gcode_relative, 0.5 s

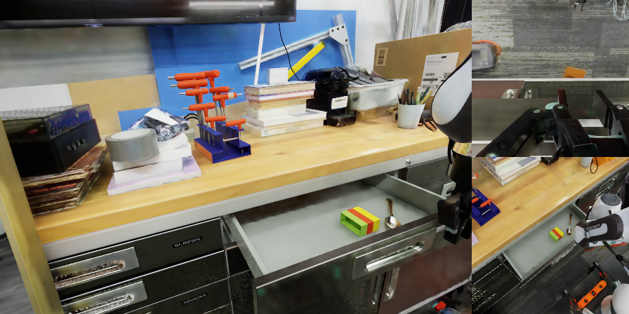R 340 -115 244, 1 0 -100, -4 100 0, 34. Camera 98 383 576, 91 -23 -34, -27 -96 -8

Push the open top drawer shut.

G91 G1 X-9.1 Y53.8 Z0.1 A0.3 B0.4 C-0.3 S35.2
